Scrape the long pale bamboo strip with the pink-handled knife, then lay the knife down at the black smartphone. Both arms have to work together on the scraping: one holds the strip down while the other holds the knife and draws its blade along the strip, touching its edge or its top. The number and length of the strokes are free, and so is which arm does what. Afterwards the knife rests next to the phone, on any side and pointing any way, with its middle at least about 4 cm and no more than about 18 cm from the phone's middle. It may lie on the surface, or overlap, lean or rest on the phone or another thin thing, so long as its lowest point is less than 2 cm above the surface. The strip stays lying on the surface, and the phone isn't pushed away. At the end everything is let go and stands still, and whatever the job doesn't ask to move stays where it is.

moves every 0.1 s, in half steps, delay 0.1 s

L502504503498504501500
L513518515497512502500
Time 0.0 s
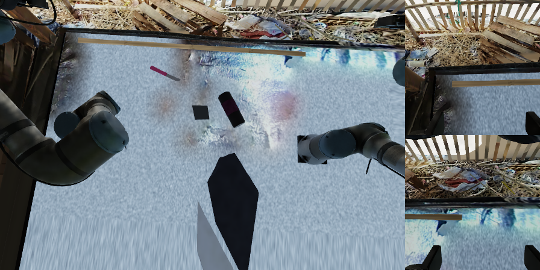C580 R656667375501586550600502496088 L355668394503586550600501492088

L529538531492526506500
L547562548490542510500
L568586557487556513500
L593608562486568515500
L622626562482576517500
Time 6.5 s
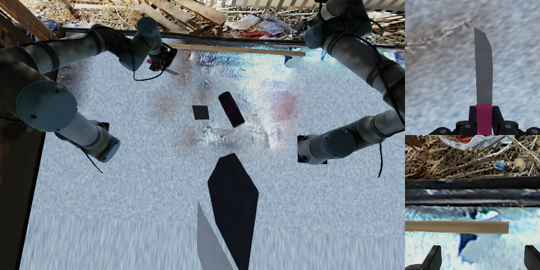C580 R621747415498599511600502495088 L448757382500600500455500411020

R457676491479502497500
R471634486483502497500
R482584488491502497500
R493538493
R498510497
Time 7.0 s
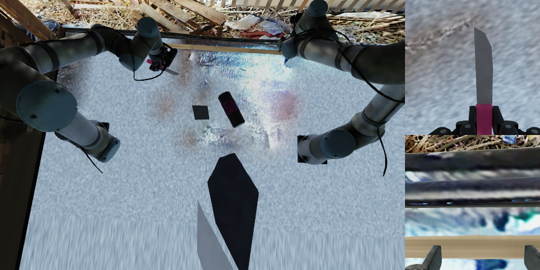C580 R614774413500600501600500493088 L448757382500600500455500411020

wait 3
R500502500
R500504500
R500506500
R500508500
R500508500
R500508500
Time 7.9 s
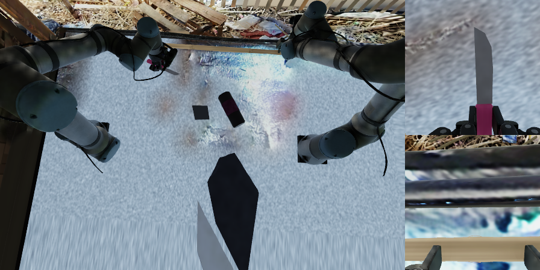C580 R614775413500600500600500493088 L448757382500600500455500411020

R500506500
R500508500
R500508500
R500508500
R500506500
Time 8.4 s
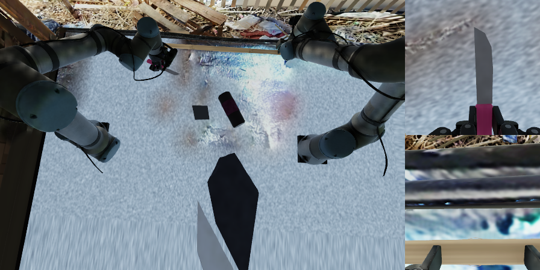C580 R614776413500600500600500493088 L448757382500600500455500411020

R500506500
R500508500
R500500500
hold
R502498499
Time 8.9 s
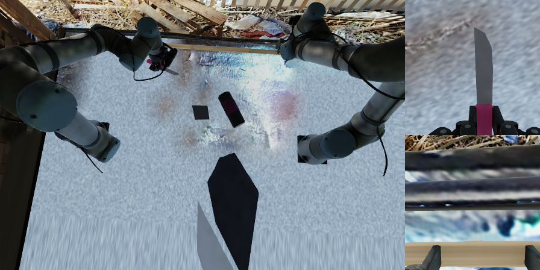C580 R614776413500600500600500493088 L448757382500600500455500411020

hold
R500500500
R498502501
R498504501
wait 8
L508500509501502497490
L534496532504512495490
L572494567509526489490
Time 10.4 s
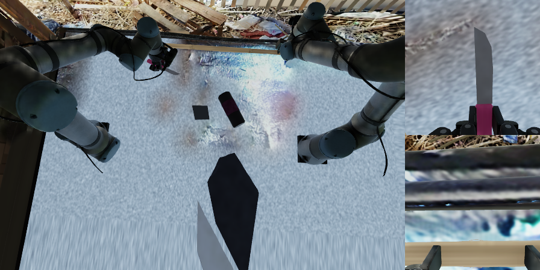C580 R614777414500600501600500493088 L450756384501600501454501411020

L611492598515540487490
L643494620520550484490
L669494634526558482490
L690500639530566480490
L704506634535570481490
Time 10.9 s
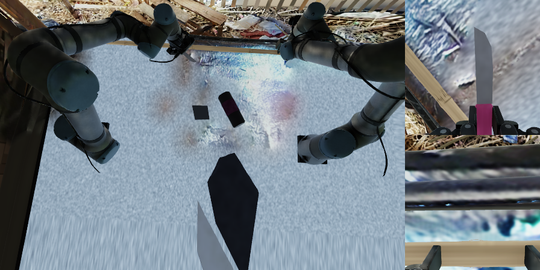C580 R614777414500600501600500493088 L482754410517597514425522438020

L710514623536572482490
L709520607540572485490
L699524589541568486490
L683528569543562488490
L660528550538554488490
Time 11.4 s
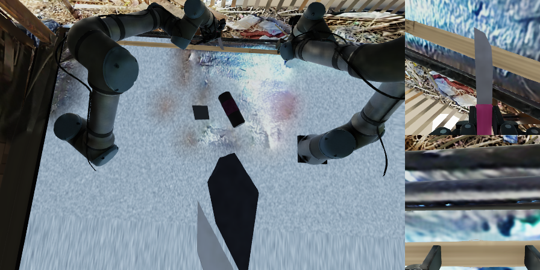C580 R614777414500600501600500493088 L528758434541587528410544495020

L632528533533546492490
L597524521525534495490
L560518510517522496490
L527510504506510498490
L507504500
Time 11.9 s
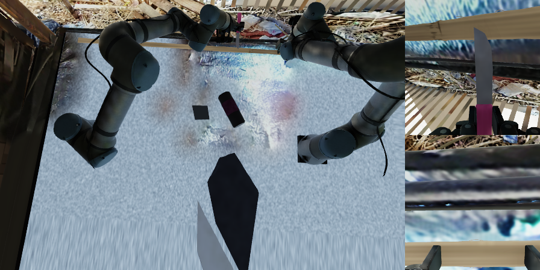C580 R614777414500600501600500493088 L548761439552579532415546525020

hold
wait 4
L496510501
L490518500
L480522499
L474520501
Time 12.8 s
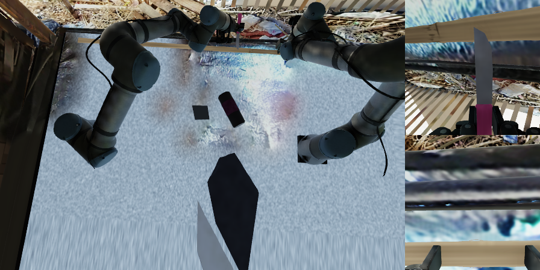C580 R614777414500600501600500493088 L547764438552579532415546525020

L468512503
L469502504
L466498504
L466498504
L465496502
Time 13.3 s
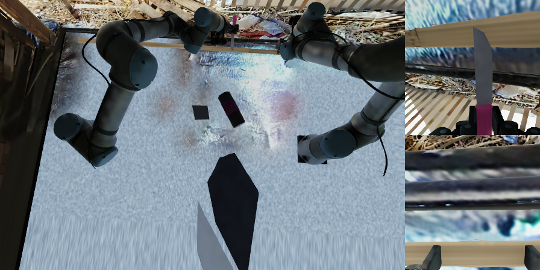C580 R614777414500600501600500493088 L540766439552580531415546525020

L465496502
L468496503
L466496504
L466498504
L475498503
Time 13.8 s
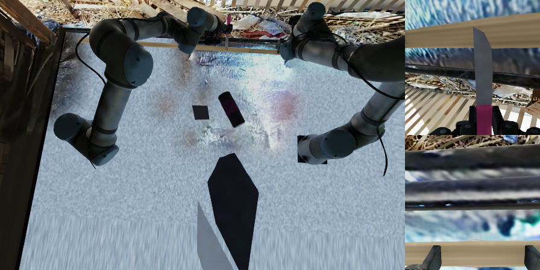C580 R614777414500600501600500493088 L532766439552580531415546525020

L475498503
L475496503
L466496504
L466496504
L465498502
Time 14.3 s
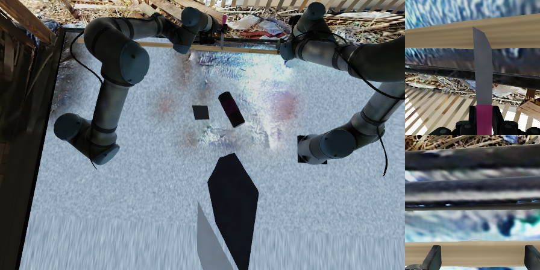C580 R614777414500600501600500493088 L526767440552580531415546525020

L465498502
L468498503
L475496503
L475496503
L472496502
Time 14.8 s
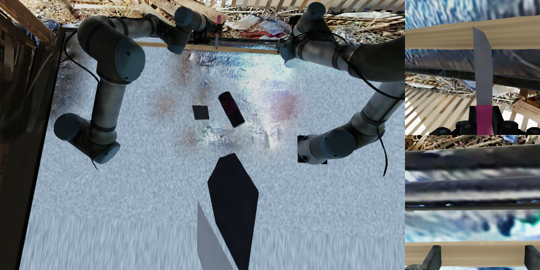C580 R614777414500600501600500493088 L520767440552580531415546525020

L466498504
L468498503
L468498503
L466498504
L466496504
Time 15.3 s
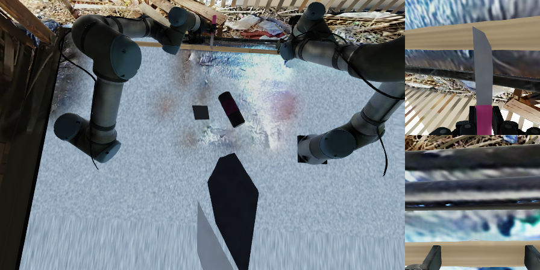C580 R614777414500600501600500493088 L512767440552579531415546525020

L475496503
L477496501
L472498502
L465498502
L465498502
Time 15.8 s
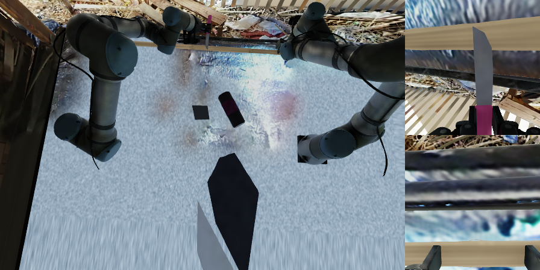C580 R614777414500600501600500493088 L506767441552579531415546525020

L468498503
L466498504
L466498504
L475498503
L477498501
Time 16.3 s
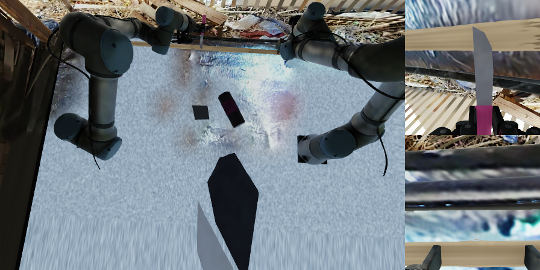C580 R614777414500600501600500493088 L499768441552579531415546525020

L474498501
L465498502
L466496504
L466496504
L466498504
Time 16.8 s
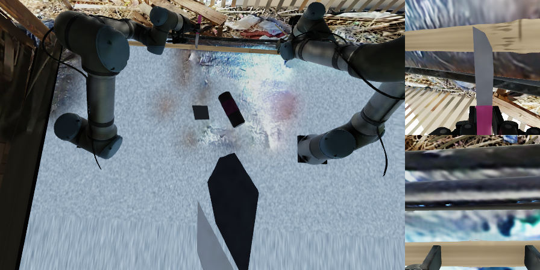C580 R614777414500600501600500493088 L493768442552579531415546525020

L465498502
L477498501
L481488501
L484478501
L484478501
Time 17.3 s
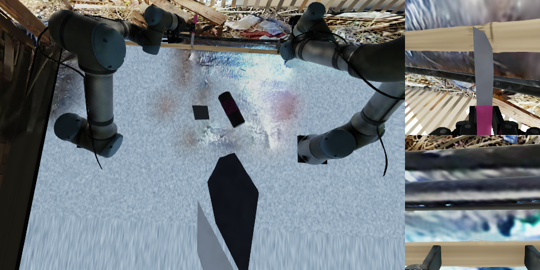C580 R614777414500600501600500493088 L487767442552579531415546525020

R502472499 L487458502
R502442499 L490436500
R501400502 L491412501
R499386503 L497414499
R499418503 L499444503
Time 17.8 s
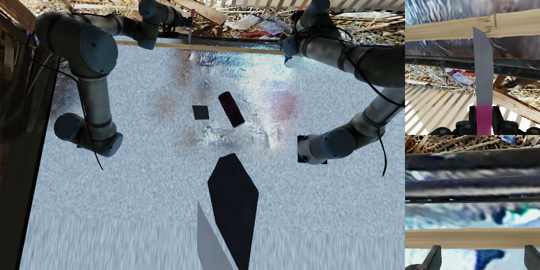C580 R614763413501600500600499493088 L485754442552580531415546525020

R499464503 L500472500
hold
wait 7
L510506472498500504490
L527526391489502512490
L541550280480504528490
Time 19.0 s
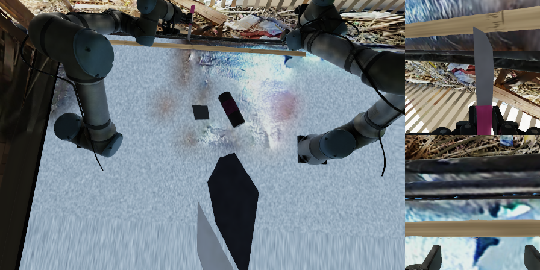C580 R614758414501600500600499493088 L487752437550581530414544525020

L528568183475508541490
L511546272484506530490
L477548254488508535490
L439552238491510543490
L444546262492510537490
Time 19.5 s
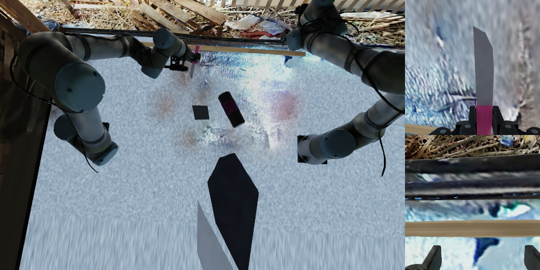C580 R614758414501600500600500493088 L486765376525595515406521525020

L422534309498510533490
L415528345503510529490
L411528338503510532490
L455512431503504515490
L489504484
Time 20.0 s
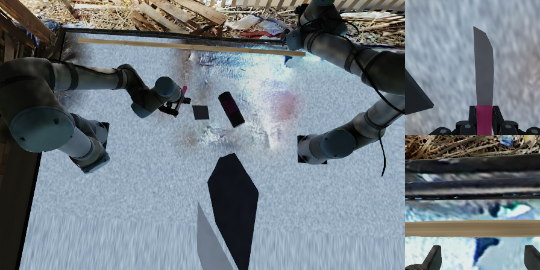C580 R614758414501600500600500493088 L470770341505599515405500531020

hold
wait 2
L500508500
L500514500
L500516500
L499514498
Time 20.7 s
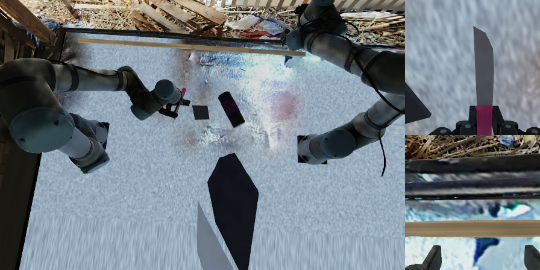C580 R614758414501600500600500493088 L470772341505599515405500531020

L499508498498500501527
L499506498498500501527
L499502498498500501527
L500502500500500500518
L500502500500500500505
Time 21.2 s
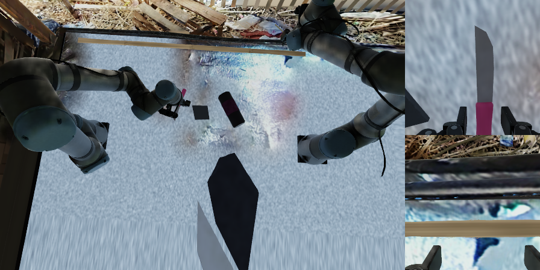C580 R614758414501600500600500493088 L470773341505599514405500531047

hold
hold
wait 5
L500484500
L500470500
L501430502
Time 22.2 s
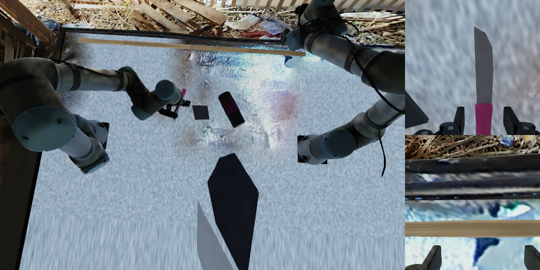C580 R614758414501600500600500493088 L470771341504599514405500531047

L502404503
L502382503
L501386502
L503426501
L503466501
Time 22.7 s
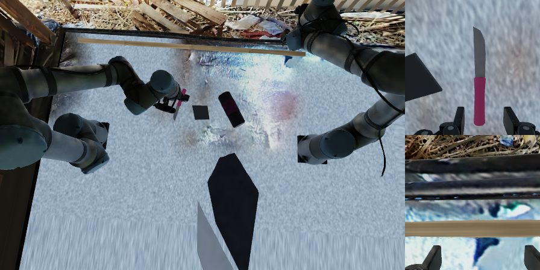C580 R614758414501600500600500493088 L470750341505599514405500531047

hold
L503498501
L503498501
L501498502
hold
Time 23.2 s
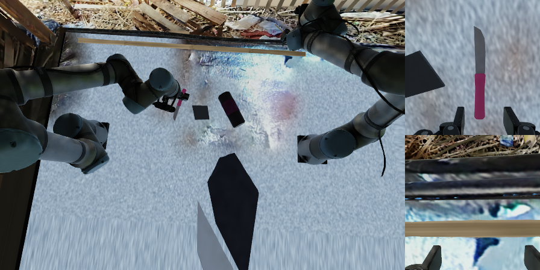C580 R614758414501600500600500493088 L470750341505599514405500531047

hold
hold
hold
hold
hold
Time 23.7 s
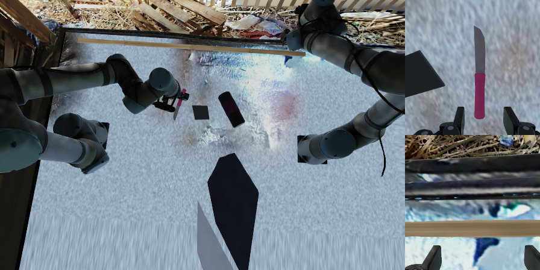C580 R614758414501600500600500493088 L470749341505599514405500531047

hold
hold
hold
hold
hold
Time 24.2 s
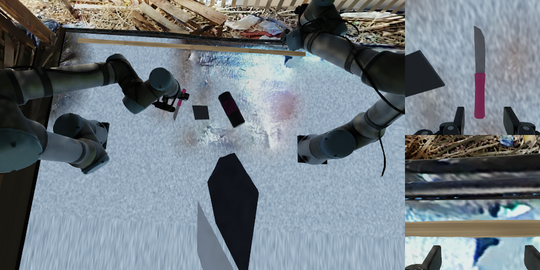C580 R614758414501600500600500493088 L470749341505599514405500531047

done
